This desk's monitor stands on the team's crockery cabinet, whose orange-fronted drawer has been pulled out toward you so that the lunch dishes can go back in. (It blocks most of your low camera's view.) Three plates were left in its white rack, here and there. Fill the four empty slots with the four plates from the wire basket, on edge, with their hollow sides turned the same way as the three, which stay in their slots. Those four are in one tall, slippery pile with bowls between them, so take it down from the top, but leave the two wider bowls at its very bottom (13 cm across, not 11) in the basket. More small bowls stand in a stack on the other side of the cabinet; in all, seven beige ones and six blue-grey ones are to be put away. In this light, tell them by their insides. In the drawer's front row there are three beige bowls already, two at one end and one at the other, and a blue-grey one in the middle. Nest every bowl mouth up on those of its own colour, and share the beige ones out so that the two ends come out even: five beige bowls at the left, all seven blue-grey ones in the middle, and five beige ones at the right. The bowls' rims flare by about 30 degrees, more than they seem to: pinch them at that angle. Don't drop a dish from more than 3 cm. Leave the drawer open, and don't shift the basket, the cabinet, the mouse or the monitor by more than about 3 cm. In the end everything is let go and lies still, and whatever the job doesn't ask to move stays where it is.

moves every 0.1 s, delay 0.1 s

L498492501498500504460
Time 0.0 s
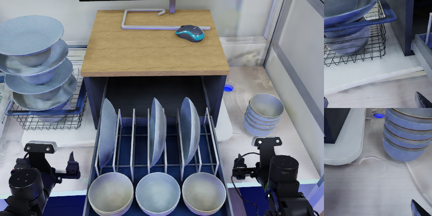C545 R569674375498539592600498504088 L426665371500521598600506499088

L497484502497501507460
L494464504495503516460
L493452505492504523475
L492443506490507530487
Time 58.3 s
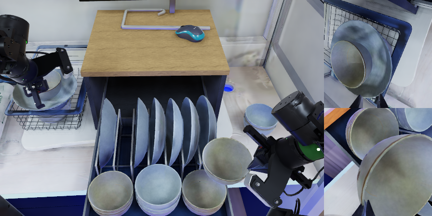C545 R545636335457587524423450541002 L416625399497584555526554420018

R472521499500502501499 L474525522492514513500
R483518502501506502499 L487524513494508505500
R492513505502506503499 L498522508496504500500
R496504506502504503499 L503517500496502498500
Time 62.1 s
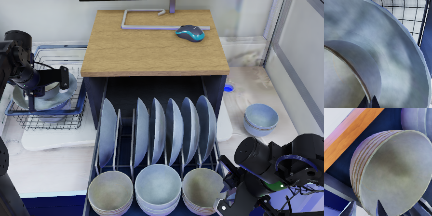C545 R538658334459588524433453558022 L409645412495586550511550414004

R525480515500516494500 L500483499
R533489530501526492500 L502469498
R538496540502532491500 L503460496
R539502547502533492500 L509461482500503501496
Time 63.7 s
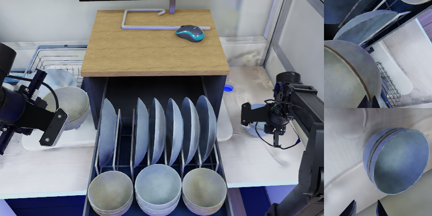C545 R586669400509588547515452587022 L440615352531583546453556432004

R501501505 L534526459500531499496
R501498502 L532540471498523503496
R501498502 L530548480498514505496
R501498502 L525545487499502504496
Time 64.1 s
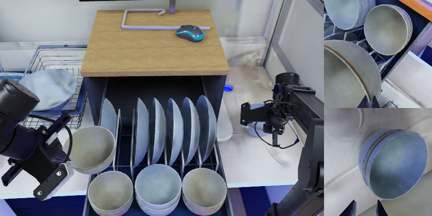C545 R586670401508587548514451586022 L453631334544586526426551456004

R501498502 L520538491499494502496
R501498501 L513526499500492499496
L507519504501494498496
L504508505502497498496
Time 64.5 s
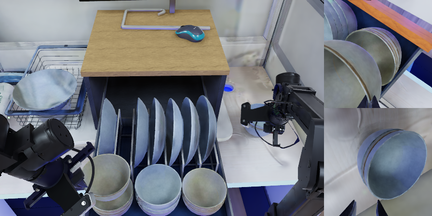C545 R586670402508587549514451586022 L458643331541588525426547453004

L503501504
L503499504
L503499504
L503499504
L503499504
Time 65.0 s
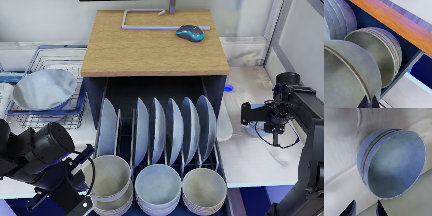C545 R586670402508587549514451586022 L458644331541587526427549452004

L502499503
hold
hold
hold
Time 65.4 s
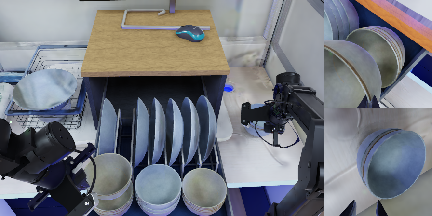C545 R586670402508587549514450586022 L458644332542587527428549452004

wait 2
R499507504 L500507500
R499513508501500500500 L500513500499499501496
R499520511501501500500 L500522500
R501522513502501499500 L501527500498499501496
R502518511 L501524499
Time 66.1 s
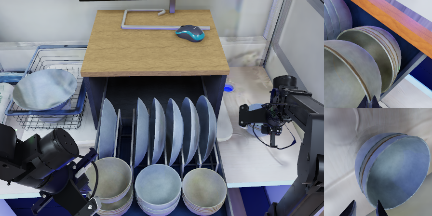C545 R586676405508586550514449585022 L458652333539588527428547450004

R503513509 L502519498
R502508506500501500487 L503513498
R501507504500501500487 L502511498
R500504502500501500493 L502505499499501499518
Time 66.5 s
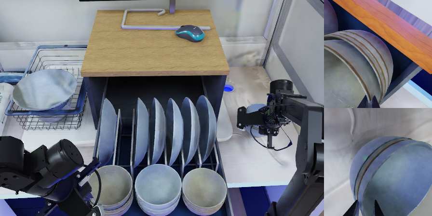C545 R586679408508586551513448585013 L458658333538588527428547449004

R500502501 L501502498499501499518
L500500498499501500513
L499502498
L498502498
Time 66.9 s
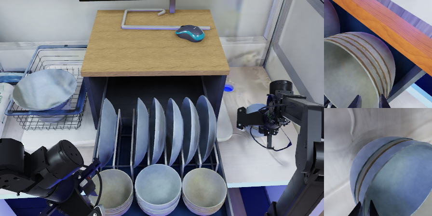C545 R587680408508586551514448585008 L459658333540587527428548450021

L498502498
L498502497
R501501500500500500492 L498501497
R501501500500500500492 L499501498
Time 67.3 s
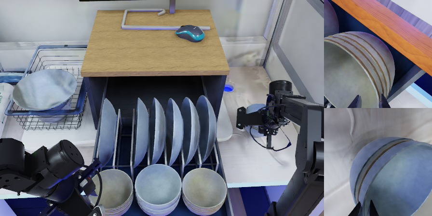C545 R586680408508586551514448585006 L459659333540588527428548450021

hold
hold
hold
L496492498
L493484496
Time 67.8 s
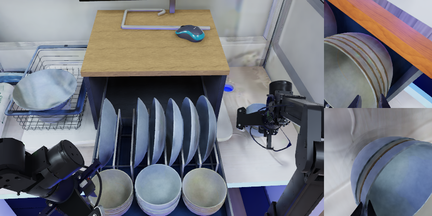C545 R587680408508586551514449585005 L458658332539588526427547450021

R500491500 L481477503499496501500
R499481499 L471474511499492503500
R496463497 L457477524498486505500
R494448496 L449482533498482507500
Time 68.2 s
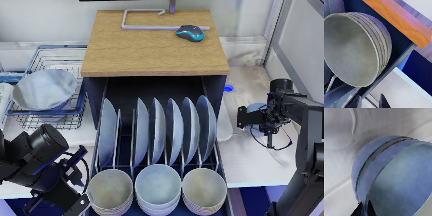C545 R586677407508586550514450585005 L450649335536589529433546442021

R485441485500498499497 L447488540500484505500
R477441473499497500497 L449491542501488501500
R470443462499494500497 L450492545505494496500
R468443458500492500497 L451492547508498493500
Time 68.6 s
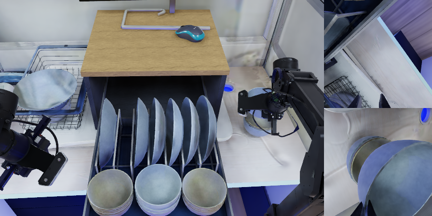C545 R579652400506585552509448585005 L425643353523590537454544423021

R467445456501490499497 L453491549513504490500
R466447455502489499497 L453491550516506488500
R465449454505487500497 L453490551519508487500
R464450453507485501497 L454490552521508487500
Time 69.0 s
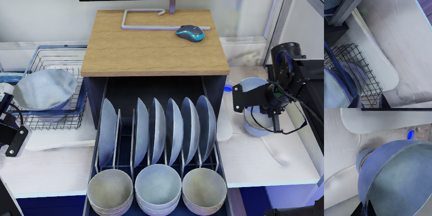C545 R566631384497583556495444582004 L404641372536579550461561431021

R462453454509482502497 L458493553521508488500
R461456456510480502497 L462495554521508488500
R458465457509476503497 L473499548516506491500
R456472459507473504497 L483503542512504494500
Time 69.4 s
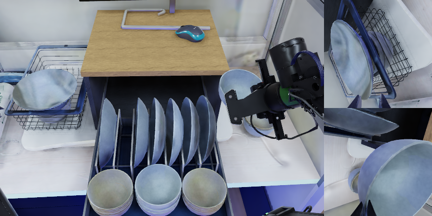C545 R551616368479575562476434572004 L389641389548562562465579449021

R452489460501472502497 L498504529507502497500
R450501461497472499497 L508506519504500497500
R451519463493477493497 L508503508
R452528465492482491497 L504498503
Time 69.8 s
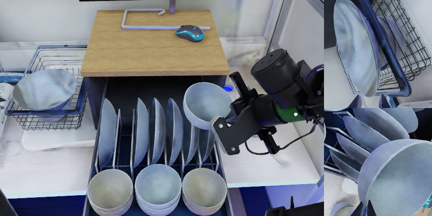C545 R532613351455575547450434556004 L387644399552556565466583456021

R454538468493488490497 L502496500
R455542469494492491497 L503496499
R461537475496497495497 L503496499
R467532480498500499497 L503496499
